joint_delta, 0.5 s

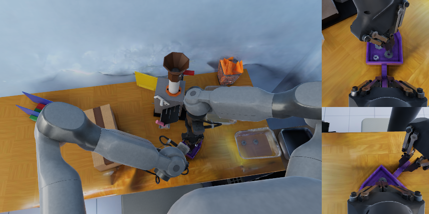R joints 32 54 -94 94 2 35 -65, 345 -136 17, -32 0 -95, -1 100 0, 0. L joints 154 78 -86 -112 -129 14 -53, 310 -83 12, 25 -24 -94, -70 -71 0, 12. Camera 103 34 990, 44 -6 -90, -13 -99 0

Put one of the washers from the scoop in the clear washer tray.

R509476500525546386497528 L500500500500500500500488
